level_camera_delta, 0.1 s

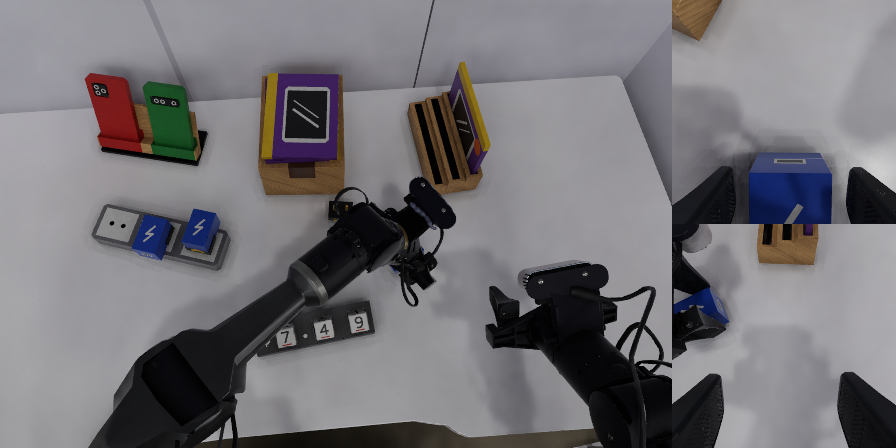R 230 636 165, -14 72 68, 98 0 19, 60. L 114 769 269, 35 90 26, 57 1 -82, 57. Camera 799, 0 93 37, 100 0 0

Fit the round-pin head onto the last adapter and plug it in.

R500500500500500500501 L501498502501500499467
